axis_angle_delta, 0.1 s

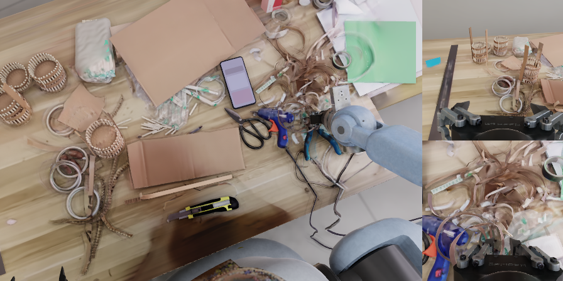R 367 -479 35, 40 -14 -91, -32 -95 0, 26. L 297 326 261, 77 -23 -59, -28 -96 1, 103. Camera 106 4 1322, 25 -13 -96, -47 -88 0

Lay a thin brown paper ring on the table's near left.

right position: 0.0 0.0 0.1; rotation: 0.07 0.02 -1.00 0.4; gripper: 0.0
